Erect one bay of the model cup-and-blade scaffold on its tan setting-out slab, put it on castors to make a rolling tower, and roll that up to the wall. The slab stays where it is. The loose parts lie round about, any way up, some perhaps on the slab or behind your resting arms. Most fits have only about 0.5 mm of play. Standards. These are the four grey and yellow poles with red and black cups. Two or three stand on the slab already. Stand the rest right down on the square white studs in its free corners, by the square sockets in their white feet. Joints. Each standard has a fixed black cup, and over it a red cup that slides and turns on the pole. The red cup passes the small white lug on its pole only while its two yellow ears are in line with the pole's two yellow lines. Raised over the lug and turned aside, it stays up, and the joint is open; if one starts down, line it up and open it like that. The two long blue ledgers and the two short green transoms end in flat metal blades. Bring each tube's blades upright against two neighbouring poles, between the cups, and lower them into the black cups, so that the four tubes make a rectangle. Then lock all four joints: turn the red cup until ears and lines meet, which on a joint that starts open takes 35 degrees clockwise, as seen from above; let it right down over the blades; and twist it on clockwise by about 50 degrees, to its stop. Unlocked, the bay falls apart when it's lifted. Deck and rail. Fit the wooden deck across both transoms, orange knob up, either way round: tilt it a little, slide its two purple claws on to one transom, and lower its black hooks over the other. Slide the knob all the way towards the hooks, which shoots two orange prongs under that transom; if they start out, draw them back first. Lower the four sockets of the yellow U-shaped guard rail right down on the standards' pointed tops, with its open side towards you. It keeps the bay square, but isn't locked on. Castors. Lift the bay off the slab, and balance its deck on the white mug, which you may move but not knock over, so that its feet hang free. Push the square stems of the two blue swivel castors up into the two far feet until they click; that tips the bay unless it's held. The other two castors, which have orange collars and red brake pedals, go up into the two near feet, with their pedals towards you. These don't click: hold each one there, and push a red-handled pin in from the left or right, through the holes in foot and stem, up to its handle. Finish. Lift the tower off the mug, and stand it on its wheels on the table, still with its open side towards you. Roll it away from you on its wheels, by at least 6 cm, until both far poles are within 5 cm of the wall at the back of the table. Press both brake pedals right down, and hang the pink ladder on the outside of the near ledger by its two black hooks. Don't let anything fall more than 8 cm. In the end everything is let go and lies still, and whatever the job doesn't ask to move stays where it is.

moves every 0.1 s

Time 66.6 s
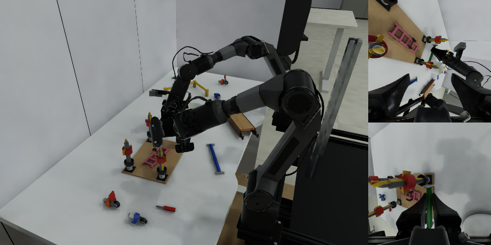C533 R480649466461585465529548583012 L497625433490559580485420557098

R497500497
R498500497
R499500498
hold
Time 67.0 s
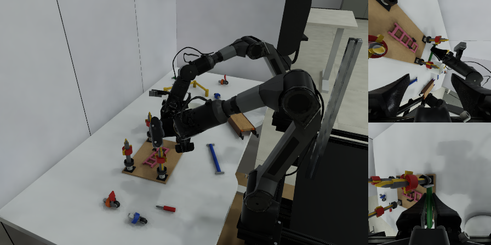C533 R480649465459584465528548583012 L497625433490559580485420557098

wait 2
R498499497499500500490
R497499494498500500490
R497498493
R496497491
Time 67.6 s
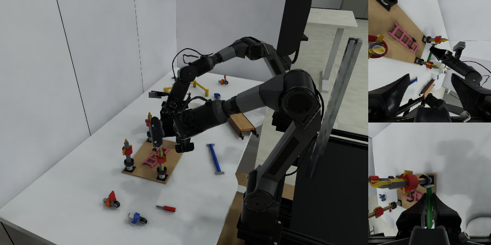C533 R479649464459584464528549583012 L497625433490559580485420557098

R496496491
R496496490
R497497492
R499497495
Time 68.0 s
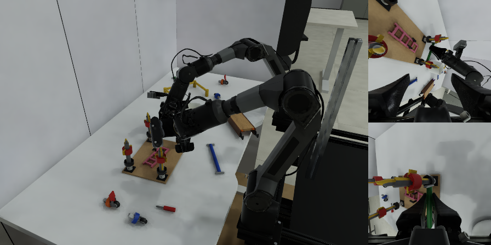C533 R478649462459583464528550582012 L497625433490559580485420557098

R500499496
R500499496
R500498496
R500499496
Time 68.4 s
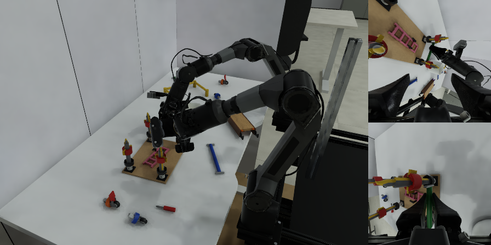C533 R478649462459584464528549582012 L497625433490559580485420557098

R500499496
R500499497
R500499497
R500499497
R500499497
R500499498
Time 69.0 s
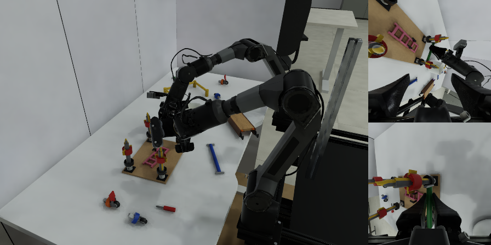C533 R478649462459584464529549582012 L497625433490559580485420557098

hold
hold
hold
R498500505
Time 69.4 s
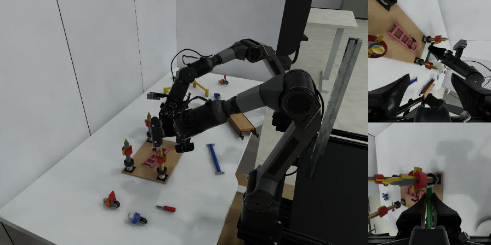C533 R478648459460584463527550582012 L497625433490559580485420557098

R498500506
R498500506
R499500505
R499500504
R499500504
R499500503
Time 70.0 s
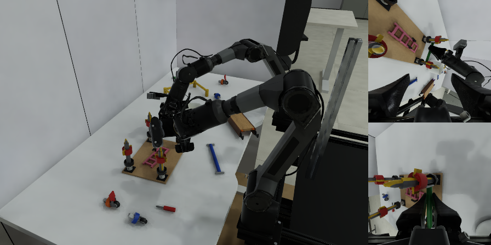C533 R478648460459584463528550582012 L497625433490559580485420557098

hold
hold
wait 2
R498500496498500500490
R497500492
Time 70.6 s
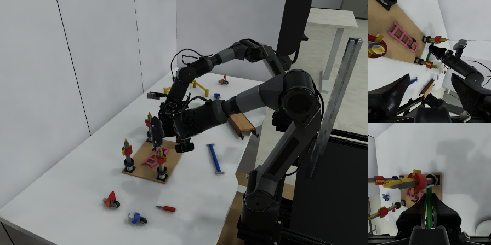C533 R478649460459583463528550582012 L497625433490559580485420557098

R496499492497500501490
R497499494
R499498495
R499502496
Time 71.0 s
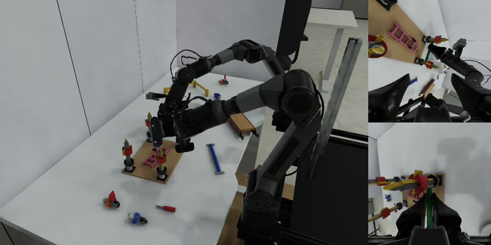C533 R477649459459583461529552580012 L497625433490559580485420557098

R499505497
R499505497
R500508498
R501510498
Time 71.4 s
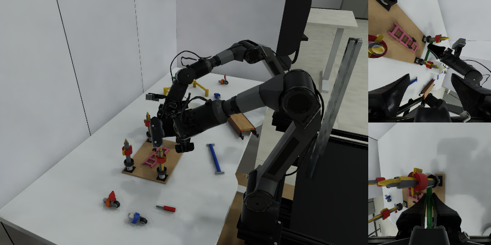C533 R477649458458582461529553580012 L497625433490559580485420557099

R501509498
R501507499
R501506499
R501505499
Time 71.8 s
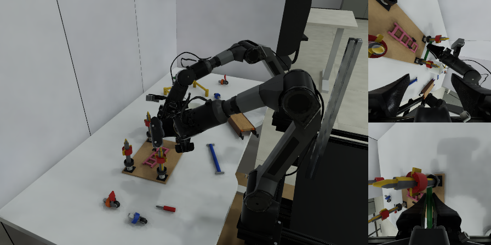C533 R477650458458582461529553579012 L497625433490559580485420557099

R501505499
R501505499
R501505499
R500504499
R500504500
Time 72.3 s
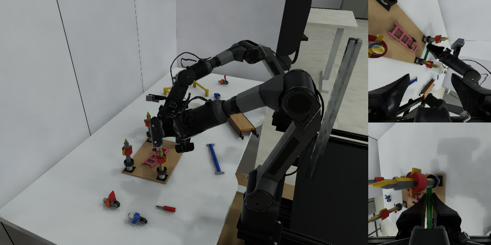C533 R477650458458582460529553580012 L497625433490559580485420557099

R500504500
R500503500
R500503501
R500503501
R500503501
hold
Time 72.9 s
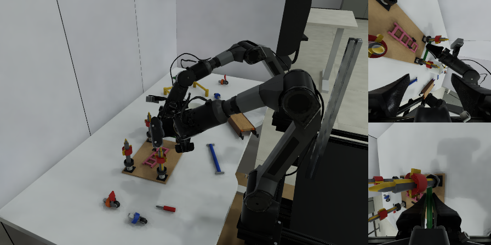C533 R477651458458582460528553580012 L497625433490559580485420557099

hold
hold
R501500500500500499521
R501500500500500499521
R501500500500500499515
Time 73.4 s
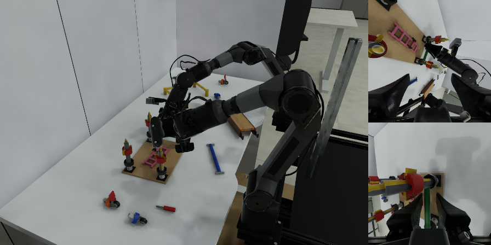C533 R477653458459583461528552581031 L497625433490559580485420557099

R500494499
R500491499
R500492499
R500492499
R499492499
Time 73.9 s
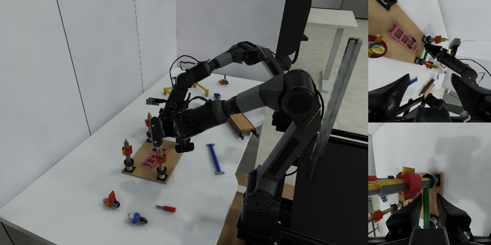C533 R477653458460583461528552581031 L497625433490559580485420557099

R499493499
R505481505
R511471511
R518461519502499501500
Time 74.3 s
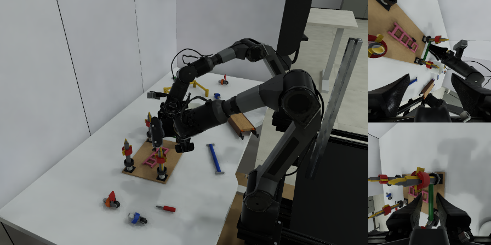C533 R479645459459582460527553580031 L497625433490559580485420557099

R523459525503499501500
R527470530506497501500
R530481532507495501500
R531489533508493501500
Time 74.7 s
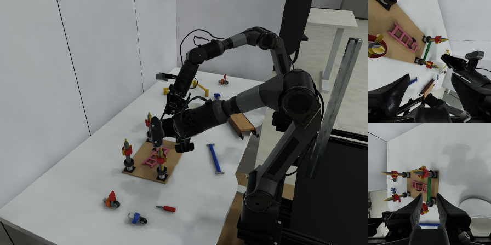C533 R487633468457582462523550583031 L497625433490559580485420557099

R522497523506495500500
R521497523506494501500
R525497526507494501500
R530495531508493502500
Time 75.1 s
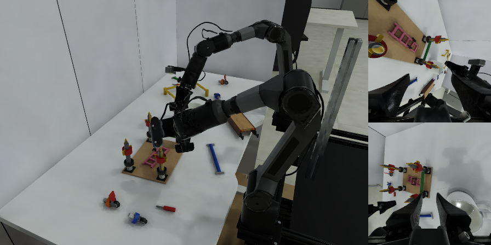C533 R495629476458584465518546587031 L497625433490559580485420557099

R522497524507495501500
R522500524507494501500
R526503527507493501500
R531504532508492501500
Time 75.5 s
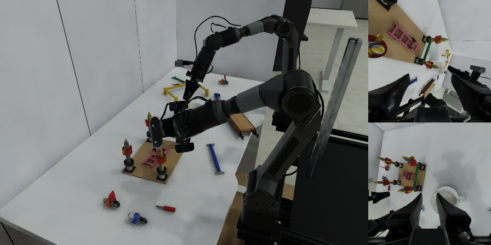C533 R502627483458585467512541590031 L497625433490559580485420557099

R522504523506494501500
R522504523506494501500
R526506525507494502500
R531507531508493502500
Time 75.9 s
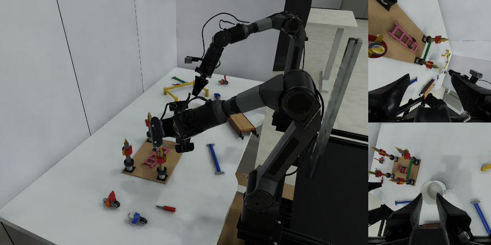C533 R510626491458586470505535594031 L497625433490559580485420557099

R522506523506495501500
R521505523506494502500
R525505525506494502500
R531506530507493502500
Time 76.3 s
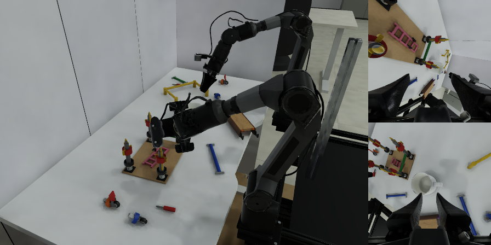C533 R519626501457586474497527596031 L497625433490559580485420557099

R523506522505494501500
R523507521505494500500
R526508524505494501500
R531509529506493501500
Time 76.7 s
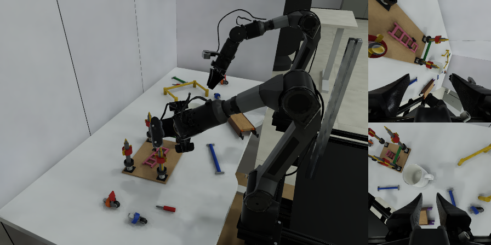C533 R527627510456587477491521597031 L497625433490559580485420557099

R523508520505494500500
R523512519505494500500
R525517522505494501500
R529521526505493501500
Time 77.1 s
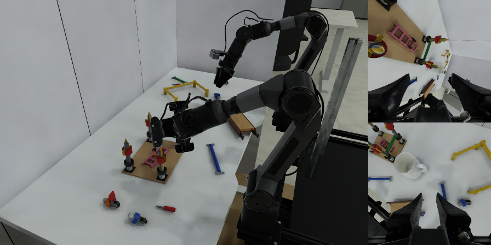C533 R536629518456587480485514598031 L497625433490559580485420557099

R521517519504494501500
R519519517504495501500
R520523519504495502500
R522527522505495502500
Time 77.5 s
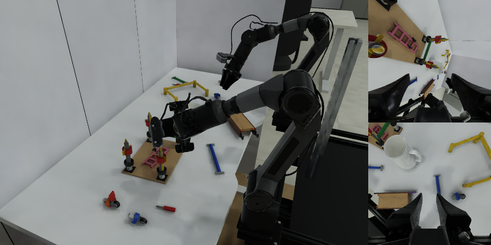C533 R543635524456588481479510597031 L497625433490559580485420557099

R516521518504495502500
R514518515504496502500
R512516513503497502500
R512517512502497501500
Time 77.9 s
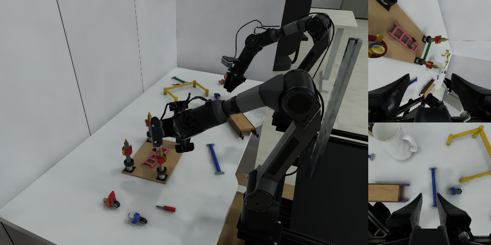C533 R548640530454587483474505596031 L497625433490559580485420557099

R510515510502498501500
R508513508
R507512507501499500500
R506512506
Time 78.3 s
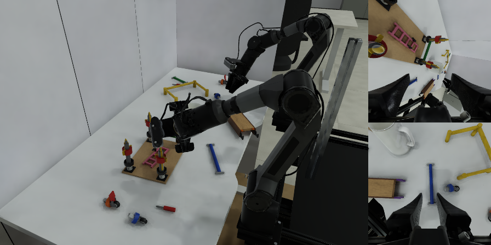C533 R550643533453587485472502596031 L497625433490559580485420557099

R506512505500499499500
R506512504500499499500
R507512504
R505511503
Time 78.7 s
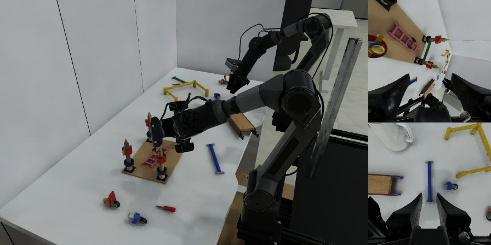C533 R552644534453587485470500596031 L497625433490559580485420557099

R504509501
R502508500
R502508499
R502507499
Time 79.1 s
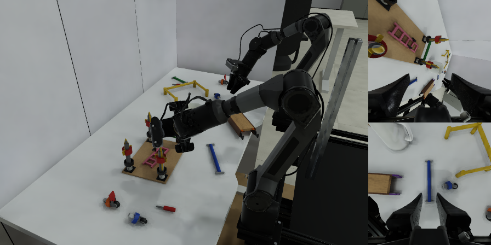C533 R552645535453587485470500595031 L497625433490559580485420557099

R502507499
R501506499
R501503499
hold
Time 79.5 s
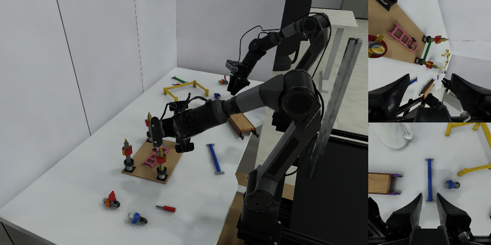C533 R553646534454587484471502596031 L497625433490559580485420557099

hold
hold
R492513498500499500500
R485526497
R482530496
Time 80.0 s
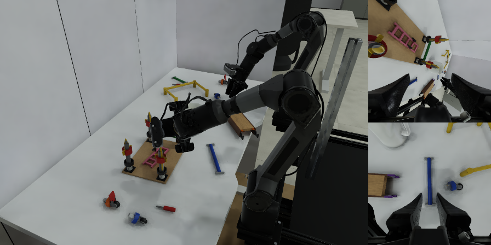C533 R550652534454587484471502596031 L497625433490559580485420557099

R483526496501498501500
R486521496
R488518495
R492511496
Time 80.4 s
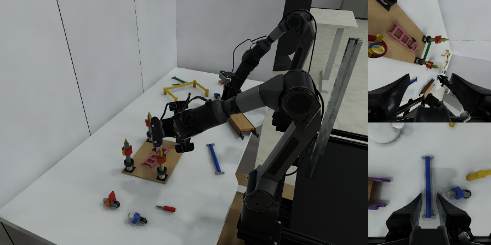C533 R546659533454587484471501596031 L497625433490559580485420557099

R495505497
R498501498
R499500497
R499500497500499500491
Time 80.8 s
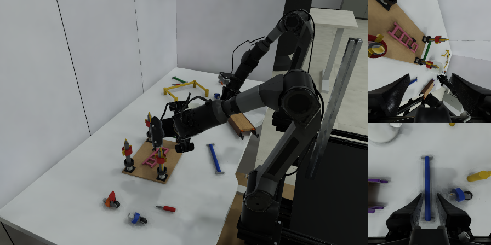C533 R545660533453587485471501596030 L497625433490559580485420557099

R499500497500499500491
R500500498500499500482
R500500499499500500484
R500500499499500500488
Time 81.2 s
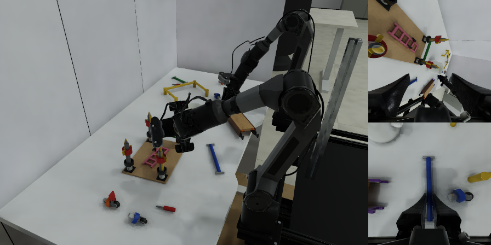C533 R545660533453587485470501595012 L497625433490559580485420557099

R500500499500500500491
R500500499500500500491
R500500499500500500495
R500500500500500500495
R502489501500500500495
R503477502
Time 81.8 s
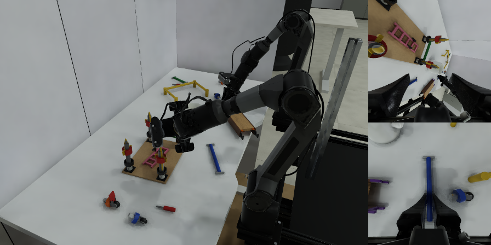C533 R546659533454587484470501595011 L497625433490559580485420557099

R504468502
R503464503
R502474504
R501485504
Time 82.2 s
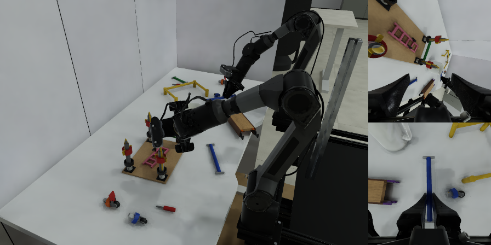C533 R547651532454587483469502595011 L497625433490559580485420557099

R500492504
R499494504
R498494505
R498494505
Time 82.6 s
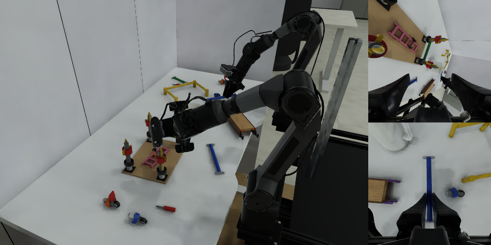C533 R547650532454587483469502595011 L497625433490559580485420557099

R498495504
R499497502
R500498501
hold
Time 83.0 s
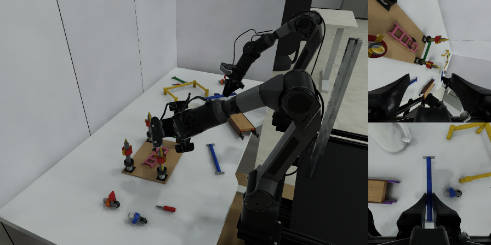C533 R547649533454587484469501595011 L497625433490559580485420557099

hold
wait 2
R495488492497503502490 L502496507497503503491
R491476483495505504490 L504493514494506506491
R488468476493506506490 L505490519492508509482
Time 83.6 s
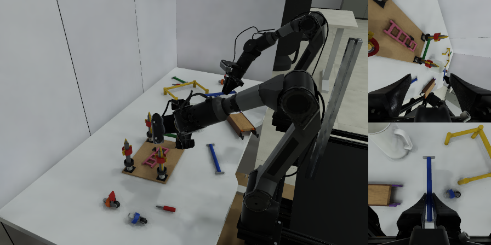C533 R545646532451586484473502596011 L498625435492561579488421560091

R491476479494504504490 L502491514494506509482
R491477478493505504490 L501490513494505510482
R489475476492506505490 L502489516493506511482
R487470472491507506490 L503486519492507512482
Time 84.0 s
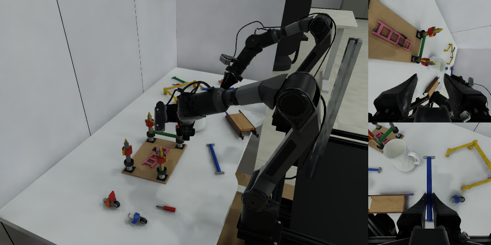C533 R542637525445582481478508597011 L500623440494566575500425566063

R490478479493505505490 L500488514494505510482
R488482476492506506490 L500488515494505510482
R486483471491507507490 L501488518493507512483
R483483468490509508490 L502487520493507512490
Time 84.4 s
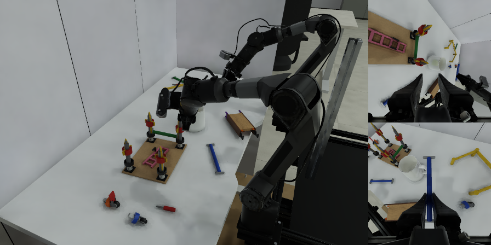C533 R538629515439576478484516597011 L502620447493572569515432572034

R481487466488512509490 L501487522492508513500
R479493464487513510490 L502486524491508514500
R482497470489511509490 L501487521492507513500
R482498470489512509490 L501486521492507513500
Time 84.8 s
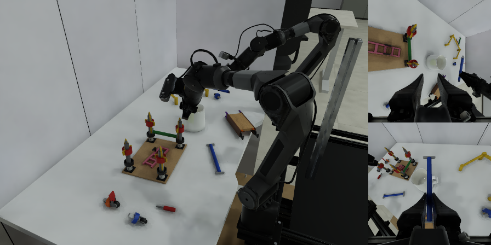C533 R532626503429566476493527596011 L504617454491577563530442576033

R480499467488512509490 L501485523492508514500
R482501471489511508490 L502486521493508512500
R482502471489511508490 L503487520492508512500
R481503468489512508490 L504486522491509513500
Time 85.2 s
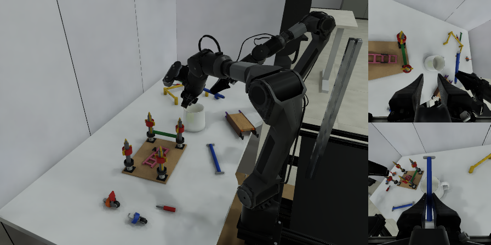C533 R526625492420556477500539592011 L506614461487581557545454577033

R483503472490511507490 L504487520492508511500
R483503472490512508490 L503486520492508512500
R483501472490512508490 L503487520492507512500
R483499472490511509490 L503486519493507512500
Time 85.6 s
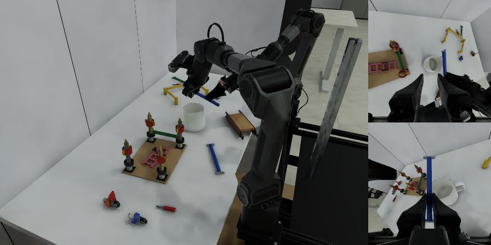C533 R521626482414547480508550586011 L508611468483585550558468575033

R487498483494508507490 L500489512496504509500
R489498486495507506490 L499492506498502505500
R490498486496505505490 L498494503
R491498486496505505490 L498494502
